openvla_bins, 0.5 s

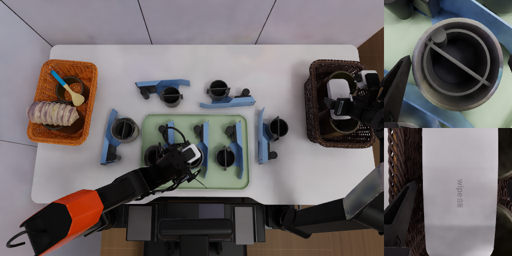R 466 -89 746, 1 -38 92, 100 0 -1, 85. L -6 98 776, 52 -17 84, 54 82 -17, 94. Camera 847, -1 -20 -98

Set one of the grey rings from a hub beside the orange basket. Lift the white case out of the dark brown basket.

128 128 128 128 128 128 123 128 128 128 128 128 127 146
